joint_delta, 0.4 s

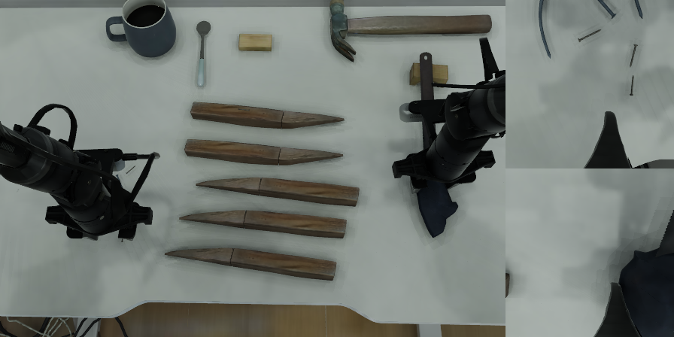R joints 7 133 -60 -2 21 4, 333 -255 33, 1 0 -100, 11 -99 0, 46. L joints -14 118 -39 8 14 -22, 248 239 56, 0 1 -100, -1 -100 -1, 49. Camera -5 0 842, 41 3 -91, 0 -100 -3

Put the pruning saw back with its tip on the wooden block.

R493520502511473495455 L500500500500500500499
